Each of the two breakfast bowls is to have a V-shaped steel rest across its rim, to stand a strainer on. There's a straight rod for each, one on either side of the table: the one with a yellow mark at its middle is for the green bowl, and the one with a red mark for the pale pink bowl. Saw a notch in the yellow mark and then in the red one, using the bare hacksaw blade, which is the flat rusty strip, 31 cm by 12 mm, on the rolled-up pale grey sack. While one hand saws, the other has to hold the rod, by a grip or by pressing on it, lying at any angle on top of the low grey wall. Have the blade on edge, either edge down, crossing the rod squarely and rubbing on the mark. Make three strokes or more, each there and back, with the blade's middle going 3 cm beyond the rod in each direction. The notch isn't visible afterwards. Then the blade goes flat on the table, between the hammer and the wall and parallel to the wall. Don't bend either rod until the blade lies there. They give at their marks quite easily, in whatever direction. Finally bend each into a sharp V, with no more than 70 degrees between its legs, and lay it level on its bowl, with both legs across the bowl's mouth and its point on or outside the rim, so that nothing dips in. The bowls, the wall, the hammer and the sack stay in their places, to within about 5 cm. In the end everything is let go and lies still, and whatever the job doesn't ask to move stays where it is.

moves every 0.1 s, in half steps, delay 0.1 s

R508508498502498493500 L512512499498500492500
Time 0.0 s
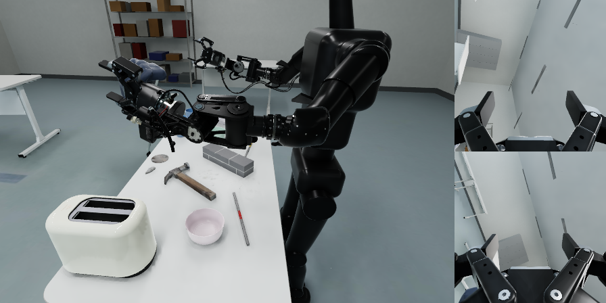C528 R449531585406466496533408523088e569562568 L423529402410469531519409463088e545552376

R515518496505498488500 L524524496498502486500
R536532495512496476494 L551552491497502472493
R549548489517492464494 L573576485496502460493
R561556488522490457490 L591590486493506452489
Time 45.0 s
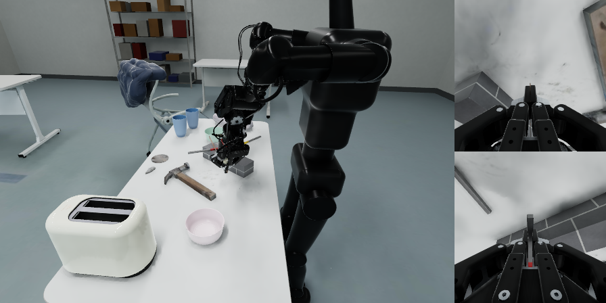C528 R505627497468594490529499404008e535515538 L499629449492596528404501471003e526520397

L499498504
L499498504
L499498502
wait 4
L498500509
L496500518498500499498
L488498534
L484496548498500499498
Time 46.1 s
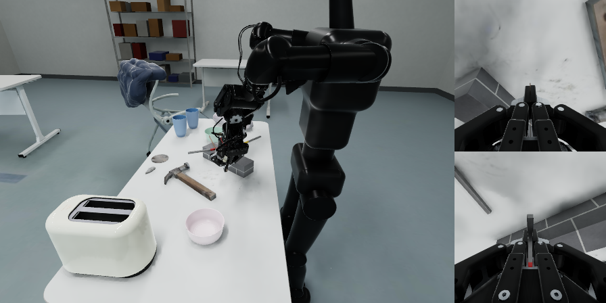C528 R505627497468594490529499404008e535515538 L498628452493596528404501471003e525520400

L481498559496500499498
Re499490488 L480498565e494506570
Re498490486 L482498563e498506569
L481498555496502501498
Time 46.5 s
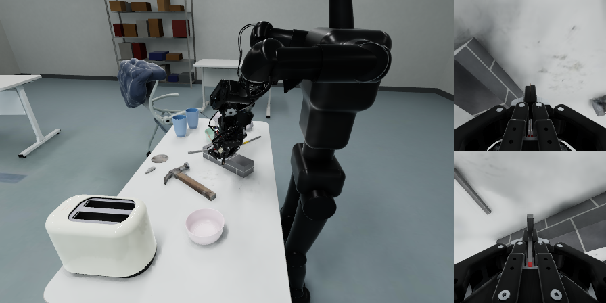C528 R505627497468594490529499404008e535514537 L494628464493596526404501471003e524522411

L485500537
L491500527496500499498
L499502502
L505504486
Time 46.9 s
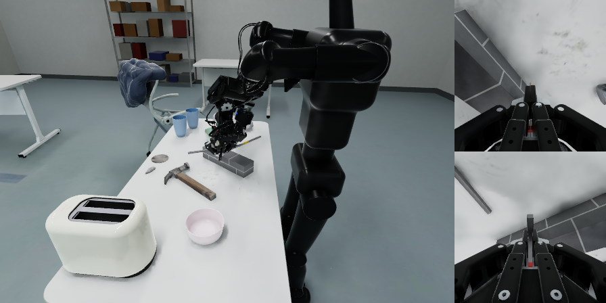C528 R505627497468594490529499404008e535514537 L492628471494597523404501471003e524523419

L511504462498500499498
L513506447496500499498e500480475
L516506434494498500498e500476469
L518506429
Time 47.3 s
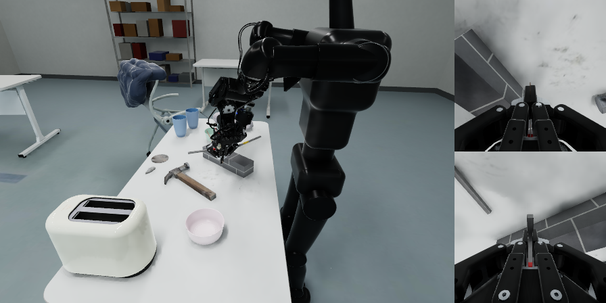C528 R505627497468594490529499404008e535513536 L494628464494597522404501472003e524521415

L518506435
L515506440496500499498
L511504456
L506502469496500499498
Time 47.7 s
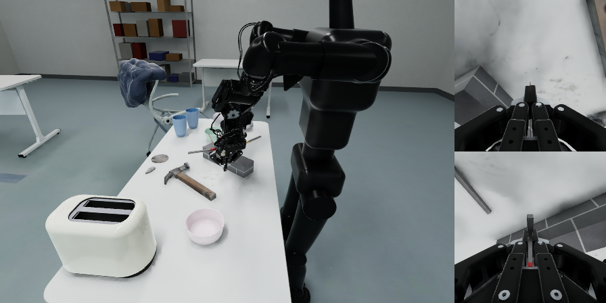C528 R505627497468594490529499404008e535513536 L498629452495598520404501471003e524518408

L504488482
L500472492e503468505
L505464495502492493498e505462503
L509460494503488489498
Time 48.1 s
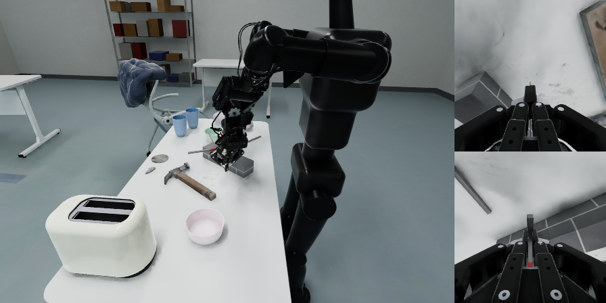C528 R505627497468594490529499404008e535513536 L499626449496598519405502470003e524514406

R505492503 L517470487507478480498
R509484504e503478497 L525480485511468472498
R537488513e505478503 L528488482510464468498
R563496520 L532492481512462466498e503502479
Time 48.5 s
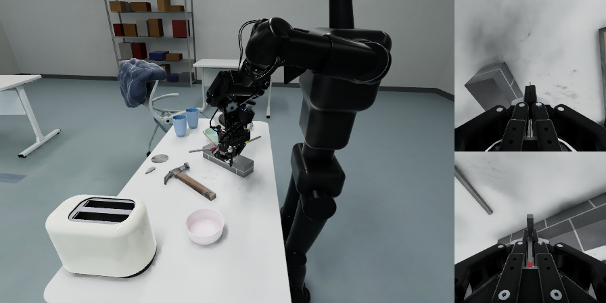C528 R507625498468594490529499404008e535511536 L504620448509596525413520454003e526511403

R579502525 L528500482511466470498e502506483
R575500524 L523508477508470475498
R554500517 L519528485507478480498
R536500511e501492487 L513546486502484485498
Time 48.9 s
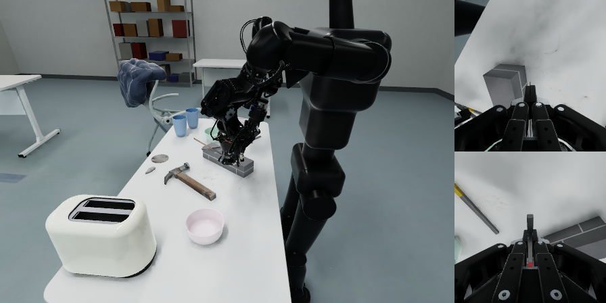C528 R521625502468594490529500404008e536510538 L510620445521590537432541439003e526514399

R514500505e499488482 L509562494500492492498
R504500501 L507568496
L505566497
L505558497
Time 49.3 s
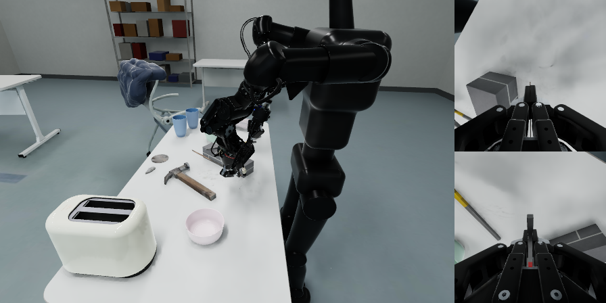C528 R525625503468594490529499404008e536509536 L511632445523589539437544436003e525523400

L505542497
Re501492487 L505528497
Re500492485 L501512498500500500514
L501502498500500500508
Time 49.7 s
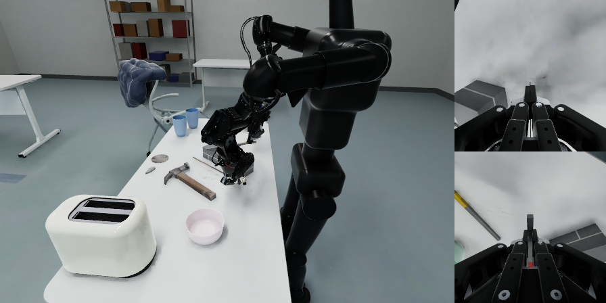C528 R525625503468594490529499404008e536508535 L511639445524589539437545436004e525530402

L501496496500500500515
L498494494500500500510
L497496495500500500506
L499498496
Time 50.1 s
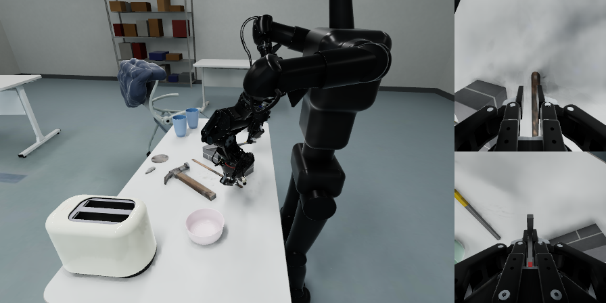C528 R524625503468594490529499404008e536508535 L511638444524589539437545437019e525529401

L498500494
L498500494
L499502496
hold
hold
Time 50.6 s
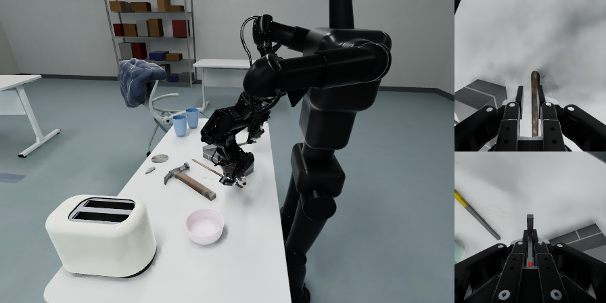C528 R525625503468594490529499404008e536507534 L511638444524589539437545437020e525529401

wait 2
R500488500500498500493 L499486496
R498476501500496500493 L498474494
R491476498500480500493 L492442492
R484480494498466501493 L491418490
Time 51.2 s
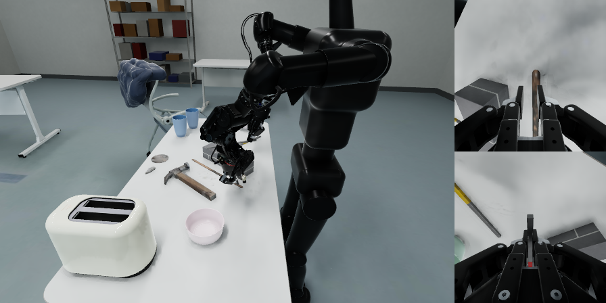C528 R525622503469594488534499406008e537505535 L511634443524589539437545436020e525526400

R477488500501456502493 L488420501503512512500
R471494501501450502493 L491432515507524519500
R471498501501448502493e505494519 L497446528509534525500
R469500502501446502493e504500522 L499456533512540530500
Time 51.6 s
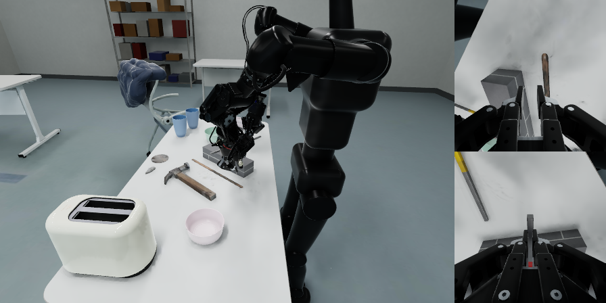C528 R521620501475594477565499424008e538500535 L510620443521590538426540446020e526513397

R471502499498448501493 L502464539515542531506
R471502501501448502493 L504470538512542530506
R473502501501448502493 L504472540512542530506
R475502498501450502493 L503472543512542530500e507486494
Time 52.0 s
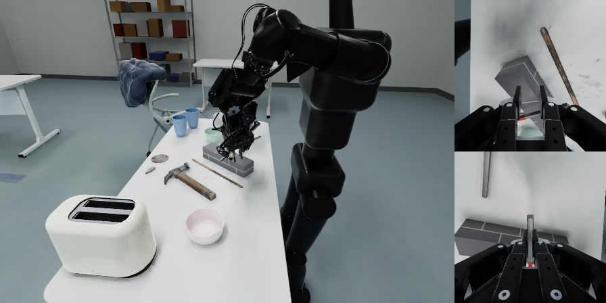C528 R517620500487594468590498457008e538501537 L510614450513590541406524475025e528507396

R475502500501458502493e496516507 L503478543511538526500e503492495
R479502499501466502493e495518512 L501482543512534524500
R485500498499480502493 L499498542510528520500
R489500499498488501493 L496510547507522517500
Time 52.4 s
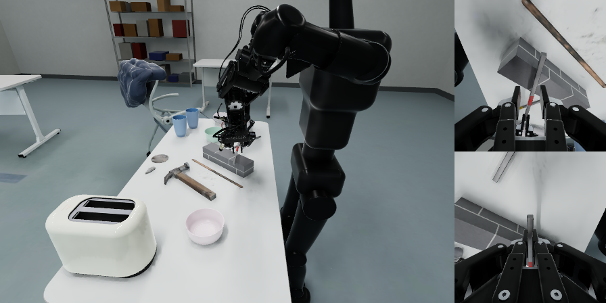C528 R513620500496594466599499485008e538503537 L510611458507589545400506503028e528505397

R496500499 L497516536504512507500
R496500501 L498516523
L497510511
Re501504510 L500502508
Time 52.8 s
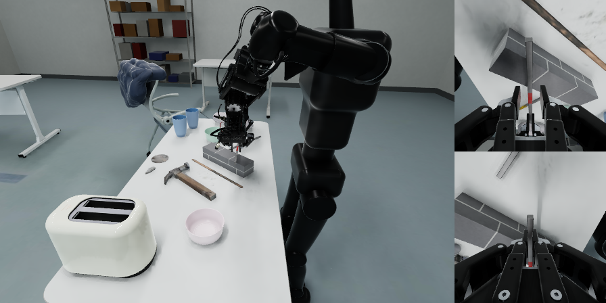C528 R513620500497594465599499489008e537504537 L509614464506589546401501511028e527508401

Re501504510 L501498504
L501500504
hold
hold
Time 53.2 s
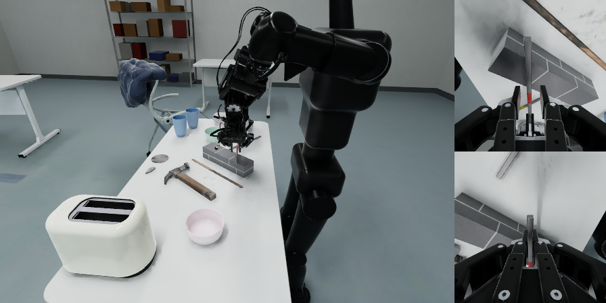C528 R513620500497594465599499489008e537504538 L509614464506589546401501511028e526508401

hold
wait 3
L500508500
L500516500
L502524499
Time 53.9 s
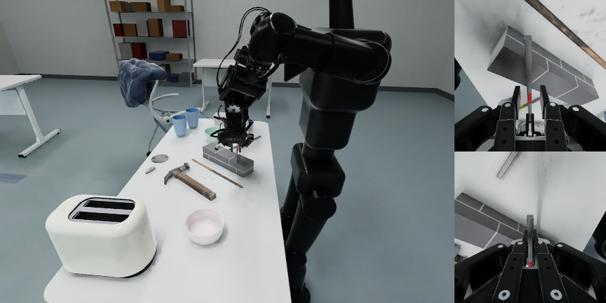C528 R513620500497594465599499489008e537504538 L509615465506588547401501511028e526509401

L501530498
L501526496
L501520496
Re501504512 L499512498498500501472
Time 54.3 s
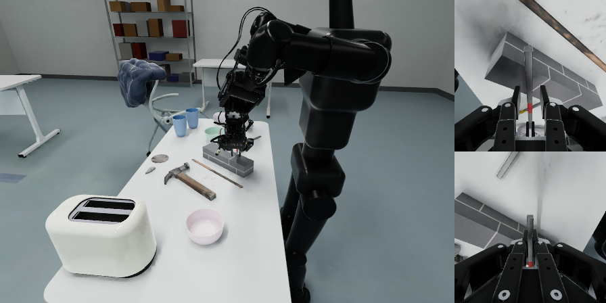C528 R513620500497594465599499489008e537504538 L509619465506588547401501511028e525512402

Re501504512 L501506498498500501472
L501502498498500501485
L499502498500500500493
L501500498500500500493
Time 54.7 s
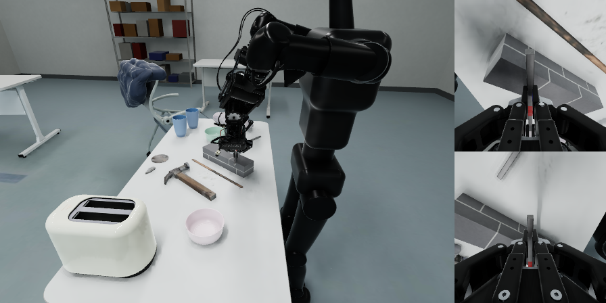C528 R512620500497594465599499489008e538504539 L509620465506588546401501511008e525513403

L501500498500500500493
hold
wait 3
R500500500500500500514
R501500502500500500511
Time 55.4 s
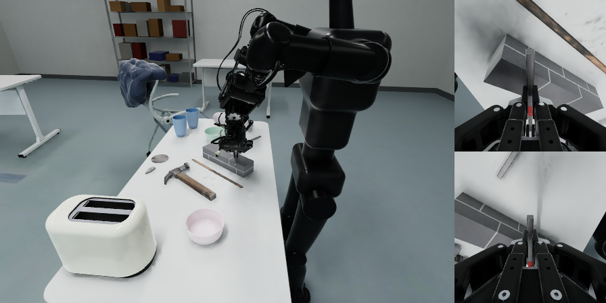C528 R512620500497594465599499489009e538505540 L509620465506588546401501511008e525513403

R501502502500500500508
hold
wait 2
R500506500498500501500
R500512500 L499496502
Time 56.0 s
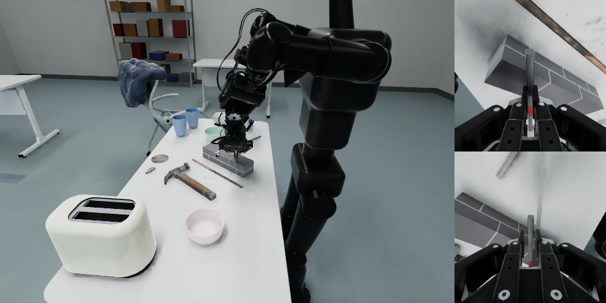C528 R513620499497594465599499489017e538505540 L509620465506589546401501511008e525513403

R499510502498508501500 L494498502500494500493
R498504501498514501500 L492498502500486500493
R502500499500522500500 L488500501500478500493
R503500495499530498500 L484500502500470500493
